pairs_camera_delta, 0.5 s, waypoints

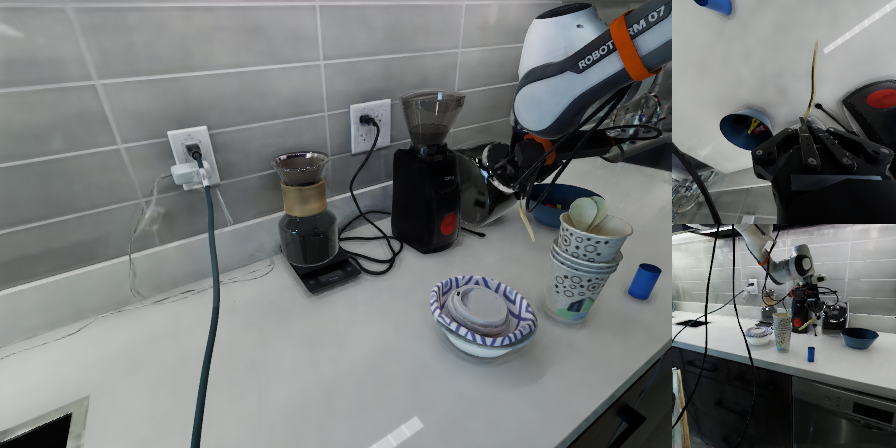R 398 -67 703, 20 71 68, -98 12 17, 4. Camera 429, -6 -88 -47

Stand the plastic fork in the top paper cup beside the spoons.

position x=-14 y=-114 z=-151 rotation rx=+22.9 ry=+16.4 rz=-5.6 grip=-3
